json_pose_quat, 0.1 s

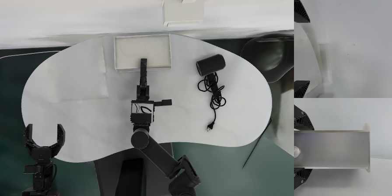R 550 -182 61, 96 -15 -26, -25 3 -97, 68. L 374 235 207, 96 -12 -25, -13 -99 -4, 108. Camera 570 -206 1166, -16 3 -99, -12 -99 -1
{"right": {"position": [0.550, -0.182, 0.061], "rotation": [0.394, -0.520, 0.598, -0.466], "gripper": 0.068}, "left": {"position": [0.374, 0.235, 0.207], "rotation": [0.025, 0.788, -0.065, 0.611], "gripper": 0.108}}

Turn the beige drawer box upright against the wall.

{"right": {"position": [0.545, -0.181, 0.057], "rotation": [0.387, -0.534, 0.600, -0.453], "gripper": 0.082}}
